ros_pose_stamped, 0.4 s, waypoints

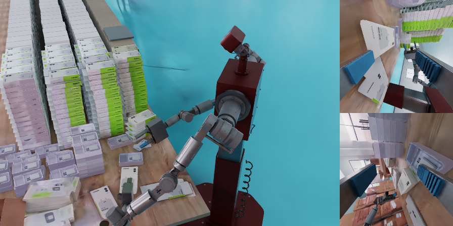R 488 82 120, 62 72 -31, -20 -24 -95, 74. L 394 405 101, 36 -89 -27, 11 -25 96, 74. Base. Head 0 54. Camera -190 1427 1339, 28 -77 -56, -94 -34 0
right_pose: {position: {x: 0.4876, y: 0.0825, z: 0.1195}, orientation: {x: -0.759, y: 0.281, z: -0.203, w: 0.551}}
right_gripper: {position: 0.0740}
left_pose: {position: {x: 0.3942, y: 0.4046, z: 0.1011}, orientation: {x: 0.783, y: 0.155, z: 0.116, w: 0.591}}
left_gripper: {position: 0.0740}
base: {forward: 0.0000, left: 0.0000, turn_left: 0.000}
head: {pan: 0.000, tilt: 0.946}

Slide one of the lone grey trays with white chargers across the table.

right_pose: {position: {x: 0.4993, y: 0.1001, z: 0.1060}, orientation: {x: -0.760, y: 0.279, z: -0.202, w: 0.551}}
left_pose: {position: {x: 0.3949, y: 0.4104, z: 0.0862}, orientation: {x: 0.778, y: 0.157, z: 0.121, w: 0.597}}
base: {forward: 0.0000, left: -0.0001, turn_left: 0.000}
